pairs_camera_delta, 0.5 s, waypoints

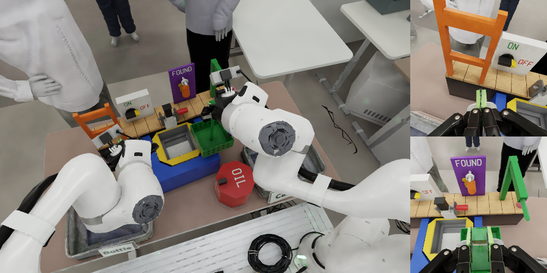R 27 -99 758, -32 -31 90, 92 -34 21, 23. L -269 22 789, -44 -39 81, 76 -64 11, 0. Camera 988, 0 -50 -86

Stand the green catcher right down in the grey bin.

R: position x=-115 y=+1 z=+3 rotation rx=+0.3 ry=+0.4 rz=+0.4 grip=-23 | L: position x=+0 y=+0 z=+0 grip=+1
